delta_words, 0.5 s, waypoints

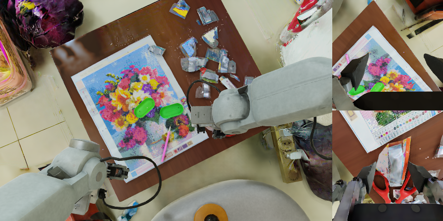R 151 1018 101, 0 100 1, -2 -1 100, 54. L -171 925 -34, 0 100 0, -98 0 22, 92. Camera 1045, 0 99 14, 100 0 0

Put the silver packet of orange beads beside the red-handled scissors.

R right 1 down 11 away 4 cw 1 open 12 L right 0 tipaway 0 open 1
